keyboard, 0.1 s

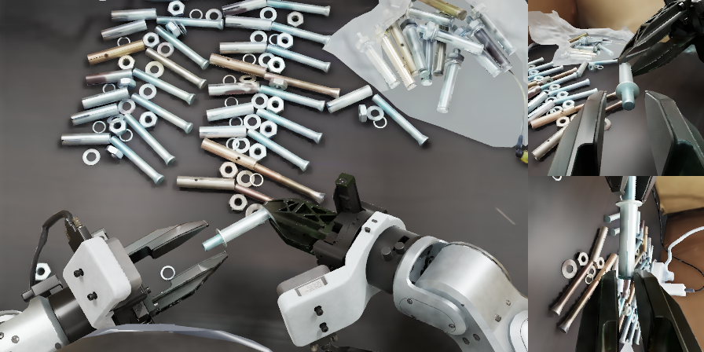R 12 669 185, -75 48 45, -22 -83 51, 10. L -47 666 157, 86 9 51, 51 -1 -86, 25. Camera 759, 0 95 31, 100 0 0

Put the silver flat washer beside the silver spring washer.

R> x10 L> d1 w1 x1
